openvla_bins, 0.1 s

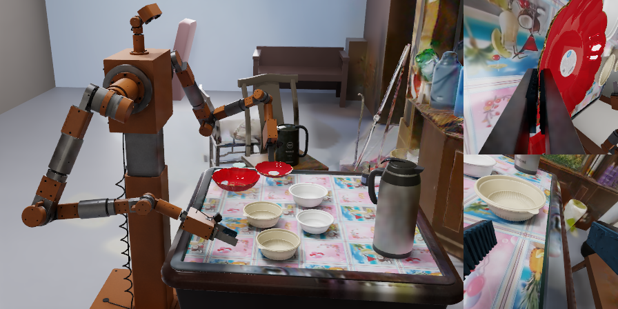R 3 260 1578, 91 41 4, 2 7 -100, 88. L 175 22 2216, 4 95 -31, 6 -31 -95, 2. Camera 871, 0 -94 -34

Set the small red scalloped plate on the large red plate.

128 128 128 128 128 128 255 106 124 125 132 129 127 0
